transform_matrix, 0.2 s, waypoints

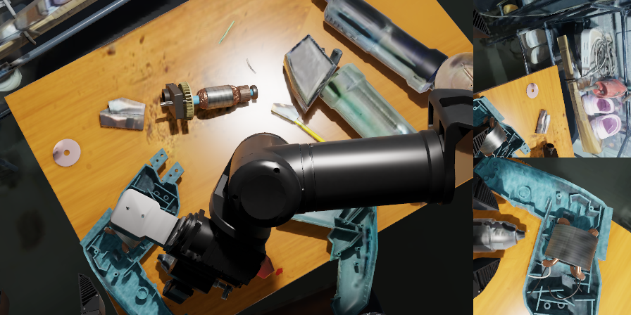R 214 65 32, -1 27 -96, 68 -71 -21, 55. L 262 229 140, 80 -13 -58, -16 -99 0, 94. Camera 177 -2 1037, 16 -6 -99, -36 -93 0
right matrix: 0.735 0.678 -0.008 0.214 0.654 -0.705 0.274 0.065 0.180 -0.207 -0.962 0.032; gripper: 0.055
left matrix: 0.575 -0.158 0.803 0.262 -0.095 -0.987 -0.126 0.229 0.813 -0.004 -0.583 0.140; gripper: 0.094

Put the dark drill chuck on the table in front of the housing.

right matrix: 0.735 0.678 -0.010 0.213 0.654 -0.706 0.272 0.064 0.177 -0.206 -0.962 0.032; gripper: 0.056
